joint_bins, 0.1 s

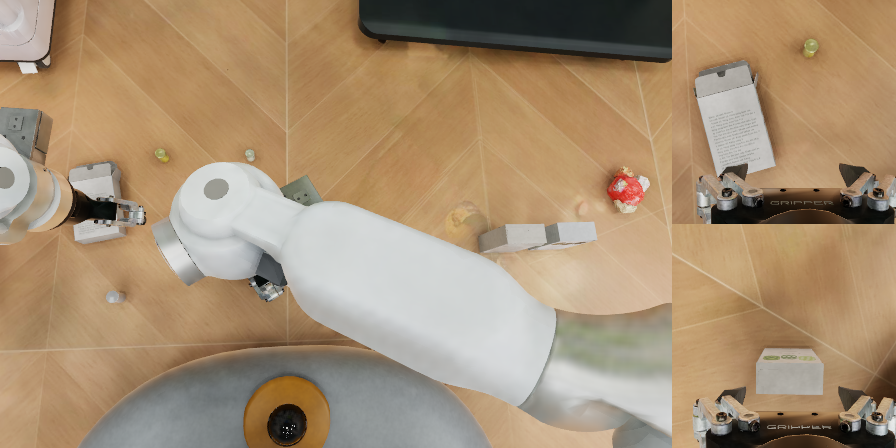R joints -25 83 -50 66 144 30 70, 390 44 136, 0 0 -100, -87 -49 0, 87. L joints -8 -62 115 -62 -139 18 -10, 472 263 97, 12 -5 -99, -9 -100 4, 89. Camera 306 -3 776, 21 -12 -97, -5 -99 11

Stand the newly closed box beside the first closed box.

128 128 128 128 128 128 128 222 131 130 126 130 123 123 123 226
